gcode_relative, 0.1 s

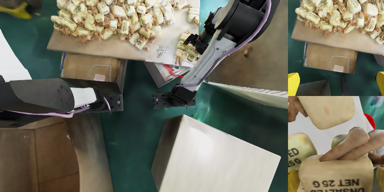R 290 -349 57, 0 1 -100, -68 -73 0, 94. L 279 233 439, 45 2 -89, 2 -100 -1, 94. Camera -65 -4 736, 15 -4 -99, -7 -100 3

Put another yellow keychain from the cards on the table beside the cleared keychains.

T1 G91 G1 X-0.2 Y-0.6 Z0.4 A0.2 B0.2 C0.0 S61.0
T2 G91 G1 X0.0 Y0.0 Z0.0 A0.0 B0.0 C0.0 S94.4
